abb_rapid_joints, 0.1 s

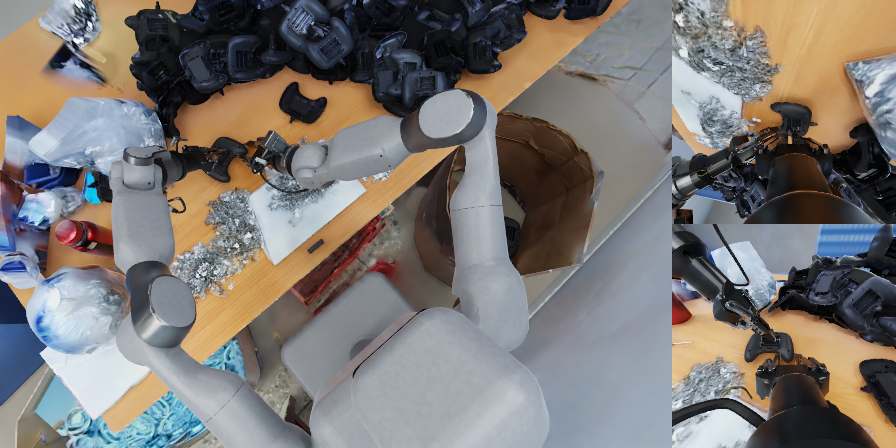R joints 39 55 -104 92 116 2 23, 669 -100 744, 71 28 -64, 37 -93 0, 32. L joints 142 87 -62 -40 71 -14 -51, 686 -54 774, 11 -61 -79, 93 35 -13, 7. Camera 173 -7 1906, 15 -13 -98, -65 -76 0
T_ROB_R: MoveAbsJ [38.5,54.8,-103.6,92.0,116.1,1.9,23.0], vmax, fine, tool0;
T_ROB_R: g_MoveTo 31.8;
T_ROB_L: MoveAbsJ [141.7,86.6,-62.0,-40.2,70.6,-14.3,-51.5], vmax, fine, tool0;
T_ROB_L: g_MoveTo 7.3;

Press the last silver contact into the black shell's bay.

T_ROB_R: g_MoveTo 21.5;
T_ROB_L: MoveAbsJ [142.6,85.8,-65.7,-39.7,73.9,-15.6,-51.1], vmax, fine, tool0;
T_ROB_L: g_MoveTo 4.8;
